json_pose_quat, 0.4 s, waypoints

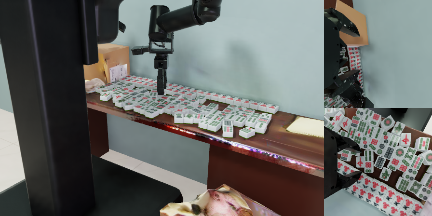R 373 -12 26, 0 0 -100, 91 42 0, 45. L 380 227 269, 82 -11 -56, -13 -99 -1, 82. Camera -800 -779 534, 77 50 -39, 55 -84 0
{"right": {"position": [0.373, -0.012, 0.026], "rotation": [0.001, 0.537, 0.843, 0.002], "gripper": 0.045}, "left": {"position": [0.380, 0.227, 0.269], "rotation": [0.027, 0.881, -0.062, 0.467], "gripper": 0.082}}

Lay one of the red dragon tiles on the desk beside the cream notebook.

{"right": {"position": [0.371, -0.015, 0.059], "rotation": [0.000, 0.537, 0.843, 0.000], "gripper": 0.031}}
